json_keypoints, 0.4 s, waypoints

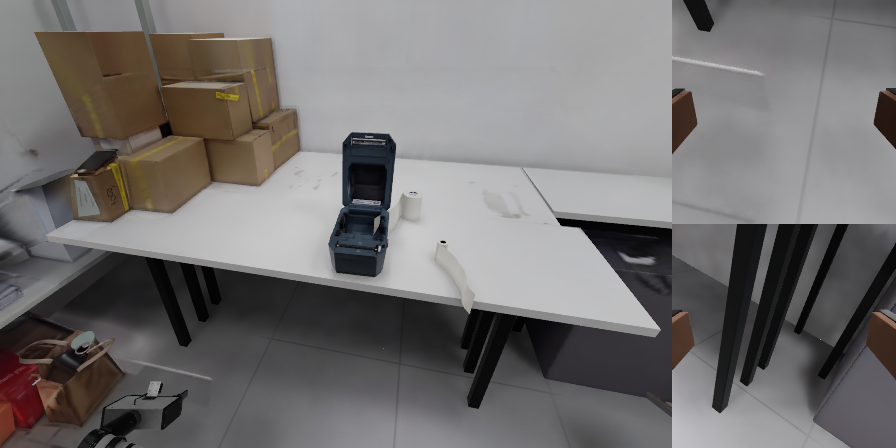R 501 -676 -96, 95 22 -23, 28 -92 28, 74. L 630 462 -322, 74 1 -67, -1 -100 -2, 74. Base. Camera 124 0 534, 85 0 -52, 0 -100 0
{"right": {"points": [387.3, -703.3, -68.7, 487.8, -633.4, -109.0, 514.4, -719.6, -82.6]}, "left": {"points": [540.8, 460.6, -241.3, 629.6, 414.7, -322.7, 630.1, 508.7, -320.8]}, "base": [0.0, 0.0, 0.000]}

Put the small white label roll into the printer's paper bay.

{"right": {"points": [331.7, -704.9, 59.3, 408.3, -606.0, 28.3, 457.8, -684.8, 41.5]}, "left": {"points": [540.9, 460.5, -241.4, 629.6, 414.5, -322.7, 630.2, 508.5, -320.9]}, "base": [0.0, 0.0, -0.001]}
